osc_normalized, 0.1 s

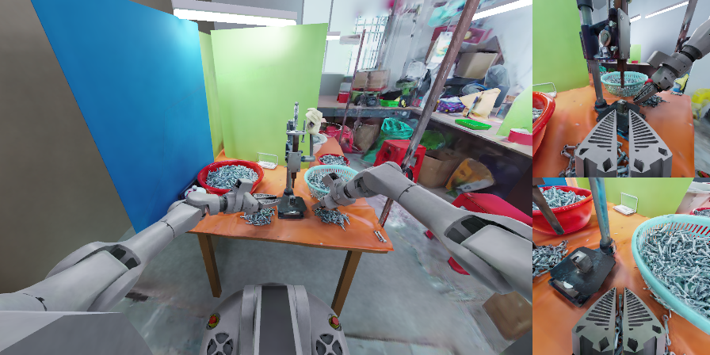R 482 -198 20, 57 30 -76, 48 -88 1, 14. L 445 -10 88, 50 -81 -30, -85 -53 0, 25. Base. Camera -241 23 594, 87 1 -50, 1 -100 0

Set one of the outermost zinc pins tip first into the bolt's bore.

[0.002, -0.004, -0.001, -0.001, 0.002, -0.004, 0.86, 0.000, 0.000, 0.000, 0.000, 0.000, 0.000, 0.56, 0.000, 0.000, 0.000]
